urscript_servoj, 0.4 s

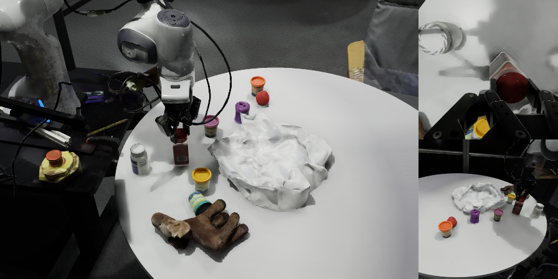R joints -5 4 -4 -154 0 160 21, 406 -65 102, 0 0 -100, 50 86 0, 44. Camera 701 -905 906, -18 71 -68, 97 25 0
servoj([-0.0818, 0.0771, -0.0749, -2.6926, -0.0057, 2.7881, 0.3652])
rq_move(129)

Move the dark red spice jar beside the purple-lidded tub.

servoj([-0.0663, 0.0116, -0.0783, -2.7046, -0.0173, 2.7348, 0.4105])
rq_move(245)
